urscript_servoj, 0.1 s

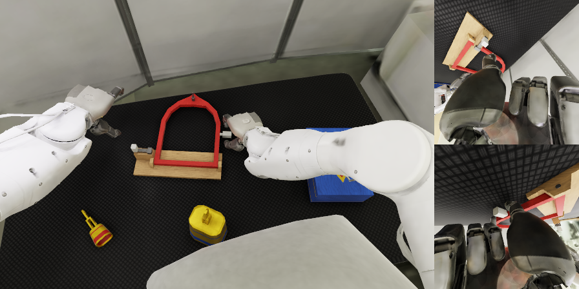R joints 94 -12 -57 66 -51 -33 -30, 600 -91 19, 31 18 -93, -93 28 -26, 43, tips -46 -70 201, -44 -121 201, -20 -77 99, -1 -80 93, 17 -86 82. L joints 110 -34 -49 69 -85 -10 -7, 649 224 168, 35 2 -94, 92 -18 34, 95, tips -60 45 198, -64 157 197, -21 76 101, -1 78 95, 16 83 83. Camera 176 45 780, 46 -11 -88, -23 -97 0
servoj([1.6465, -0.2034, -1.0034, 1.1601, -0.8911, -0.5730, -0.5156]) # right
rq_move(142) # right
set_thumb([-0.046, -0.070, 0.201]) # right
set_index([-0.044, -0.121, 0.201]) # right
set_middle([-0.020, -0.077, 0.099]) # right
set_ring([-0.001, -0.080, 0.093]) # right
set_little([0.017, -0.086, 0.082]) # right
servoj([1.9255, -0.5914, -0.8512, 1.2115, -1.4840, -0.1721, -0.1187]) # left
rq_move(0) # left
set_thumb([-0.060, 0.045, 0.198]) # left
set_index([-0.064, 0.157, 0.197]) # left
set_middle([-0.021, 0.076, 0.101]) # left
set_ring([-0.001, 0.078, 0.095]) # left
set_little([0.016, 0.083, 0.083]) # left

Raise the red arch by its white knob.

rq_move(151) # right
